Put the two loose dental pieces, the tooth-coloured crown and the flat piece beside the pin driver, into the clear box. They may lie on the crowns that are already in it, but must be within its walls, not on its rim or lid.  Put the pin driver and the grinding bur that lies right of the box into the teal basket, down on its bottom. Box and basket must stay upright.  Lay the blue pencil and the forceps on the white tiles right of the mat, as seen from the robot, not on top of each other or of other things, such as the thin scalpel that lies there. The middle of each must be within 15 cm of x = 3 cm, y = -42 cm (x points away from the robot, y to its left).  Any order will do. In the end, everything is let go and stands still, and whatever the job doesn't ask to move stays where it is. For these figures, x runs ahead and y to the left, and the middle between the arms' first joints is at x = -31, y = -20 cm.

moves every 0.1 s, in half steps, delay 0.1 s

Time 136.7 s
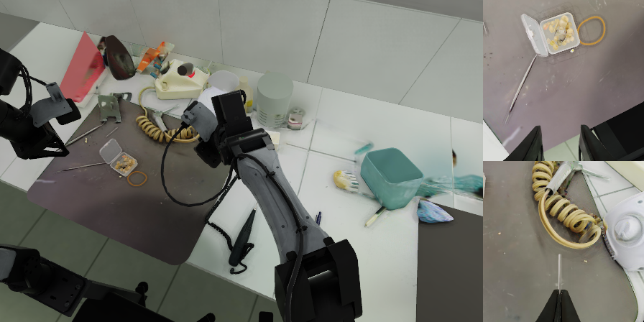C561 R475646348449572548561491578001 L400630332520597514565498424026

R587478489504504483500
R597480487503504481500
R579478492505504485500
R582478493504504483500
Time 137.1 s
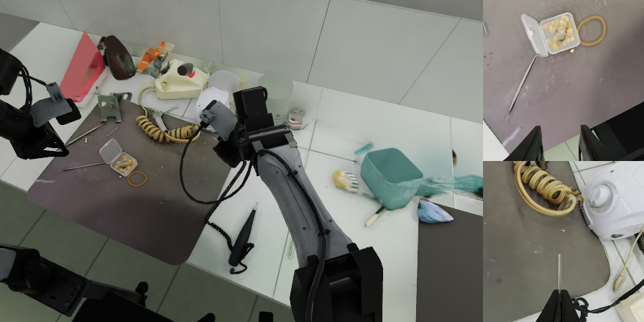C561 R487645347456576549563487577001 L400630332520597514565498424026

R586482487501504482500
R597480487502506480500
R582478493505504485500
R583478491504504483500
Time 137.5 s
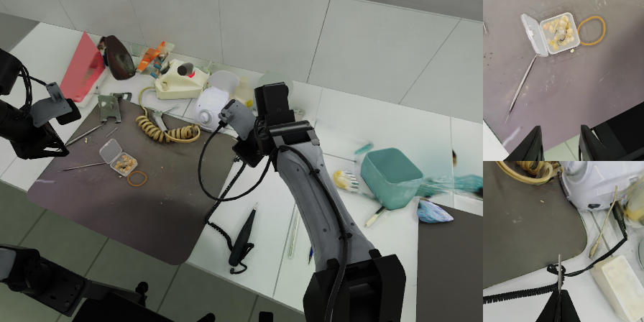C561 R499643346463579548564484575001 L400630332520597514565498424026

R585482486501504482500
R596482485500504480500
R580478490504504483500
R583476491504504483500
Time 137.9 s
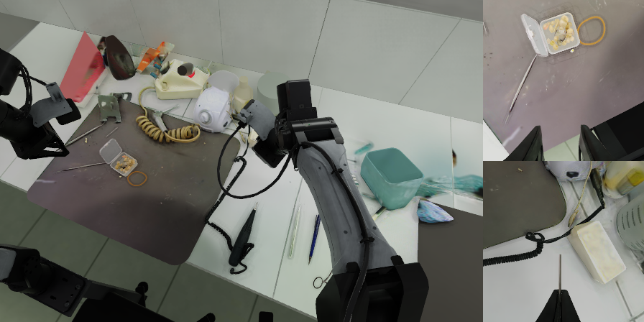C561 R511643344471583547565481574001 L400630332520597514565498424026

R584476488503504481500
R597474487503504481500
R582470493506504484500
R582466493506504482500
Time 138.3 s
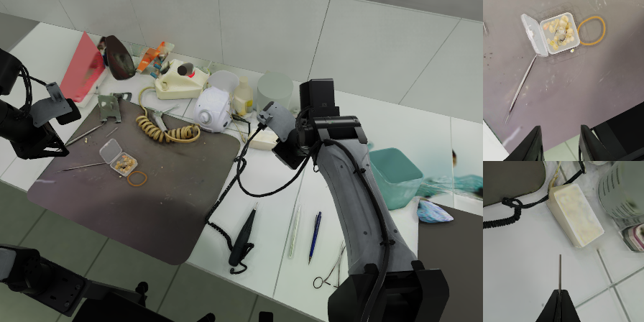C561 R524643343478586546565478572001 L400630332520597514565498424026

R583464491505502481500
R595460492507504480500
R581456501510502483500
R582454500510502483500
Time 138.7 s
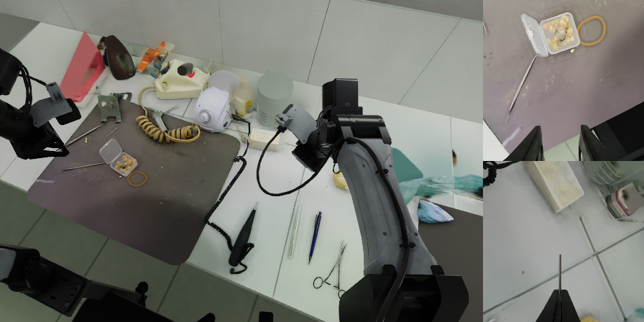C561 R536643340486589544566475571001 L400630332520597515565498424026

R584452497509502481500
R596454496508504479500
R581458496507504482500
R582460498507504482500
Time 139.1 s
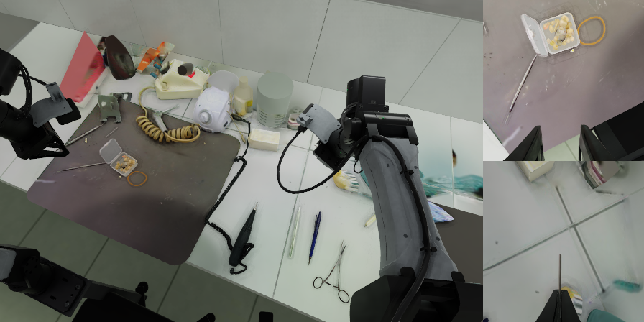C561 R548641339494590543566471570001 L400630332520597515565498424026

R585462496505502481500
R595464494504504479500
R582474498505504481500
R583490495500504480500
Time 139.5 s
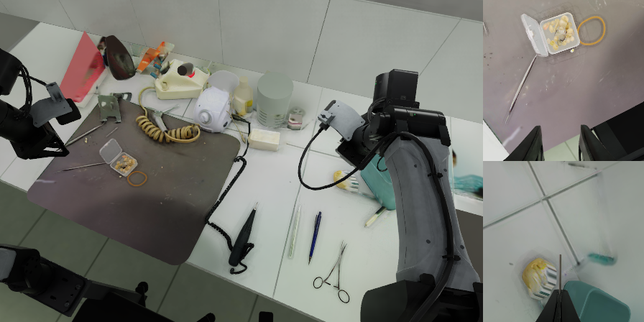C561 R560636338502589545565465567001 L400630332520597515565498424026

R585496494496502480500
R600496495496504480500
R584506497497504482500
R583524495491504484500
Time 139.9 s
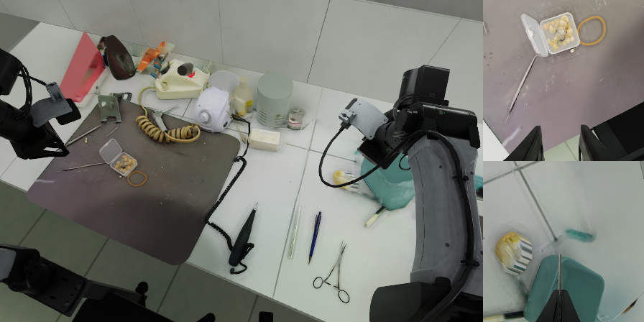C561 R572633337510589545564460566001 L400630332520597515565498424026

R585530494488502483500
R595536494488504483500
R582530493489504485500
R571544494488502488500
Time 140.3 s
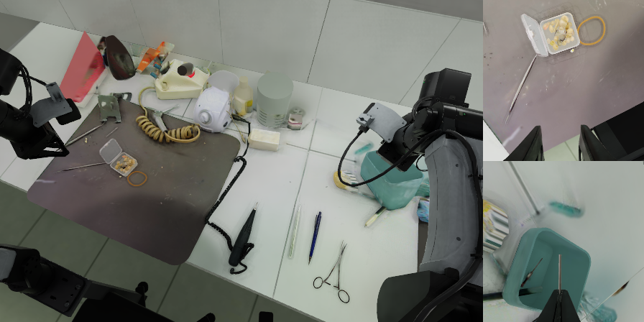C561 R583636336516590541563459566001 L400630332520597515565498424026

R562560498485502489500
R566576496481502491500
R555564496483502492500
R539570494485500495500
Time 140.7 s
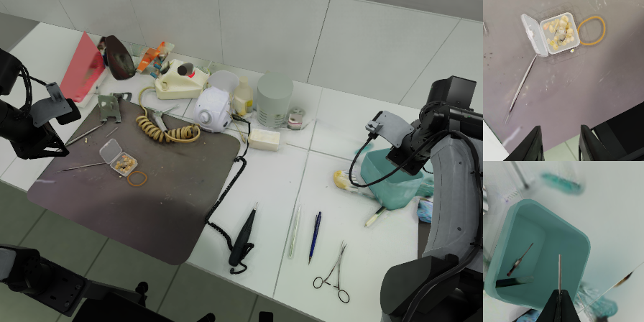C561 R591644336520592534563461568001 L400630332520597515565498424026

R523570499486500497500
R516576502485500500500
R513574501486500502500
R511564500487500501500
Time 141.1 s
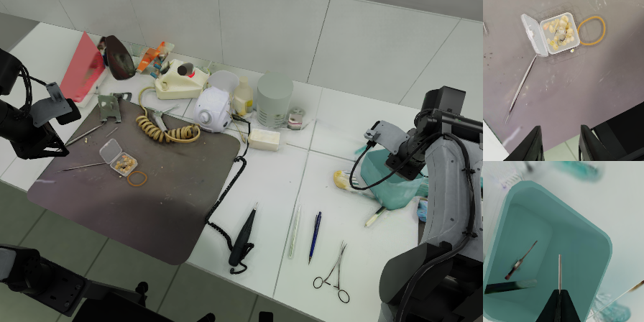C561 R594653335520594527563466570001 L400630332520597515565498424026

R511548500491500499500
R510540502493500499500
R510538502493500499500
R509538501493500499500
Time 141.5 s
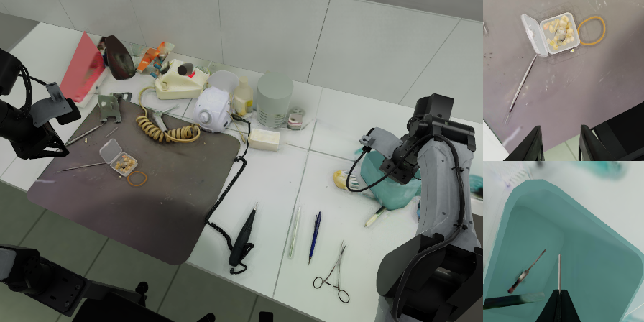C561 R594660335519595523564470571001 L400630332520597515565498424026

R508536499493500499500
R508532499494500501500
R510528498
R510522498
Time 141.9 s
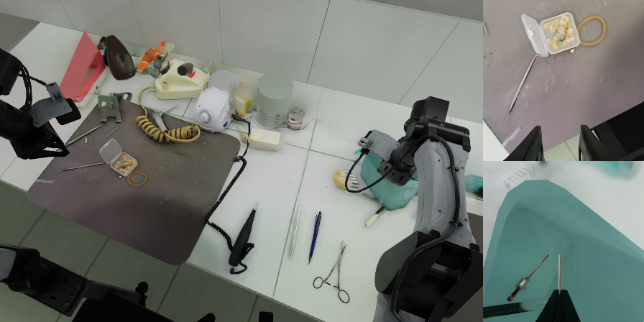C561 R594663335518596521564472572001 L400630332520597515565498424026

R503514503
R498508505500498500500
R500510504
R503512501
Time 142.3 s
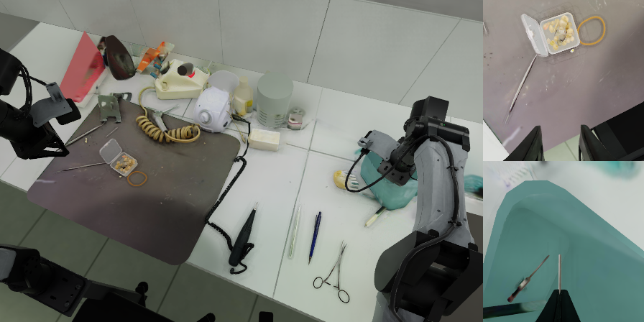C561 R594663335518596521564472572001 L400630332520597515565498424026

R504512500
R504512498
R504512498
R504512498
R504512498
R504512498
R504512498
R503514497
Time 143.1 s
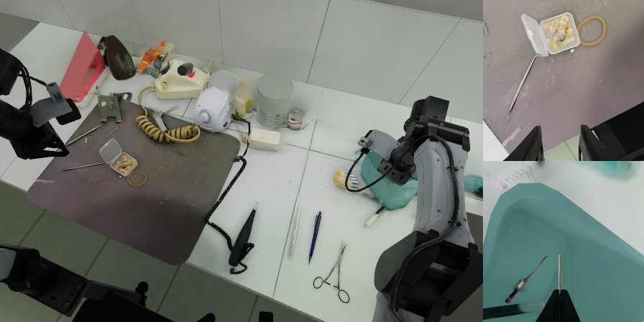C561 R594663336518596522564472572001 L400630332520597515565498424026

R502514495
R502514495
R502512495
R502512495
R502514495
R502512495
R502514495
R502512495
R502514495
R500514496
R500512496
R502514495
R502514495
R502514495
R500514496
R502512495496498502514
R502512495496498502509
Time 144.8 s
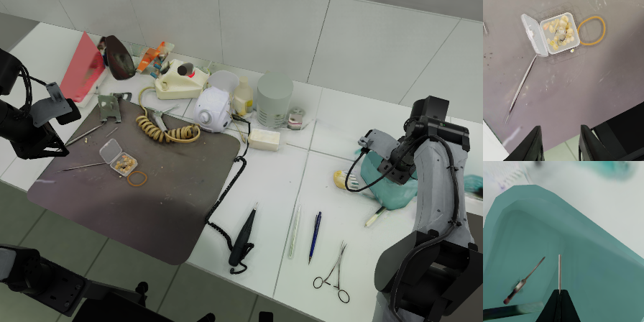C561 R594663336519596522564471572004 L400630332520597515565498424026

R502512495
R500512496
R500512496
R500512496
